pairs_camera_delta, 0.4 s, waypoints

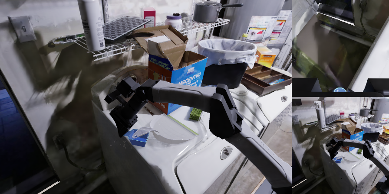R -97 155 696, -60 65 46, 33 -32 89, 25. Camera 564, 1 -82 -57

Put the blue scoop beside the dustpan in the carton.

position x=-26 y=-45 z=-10 rotation rx=+3.2 ry=-2.5 rz=+10.0 grip=-11
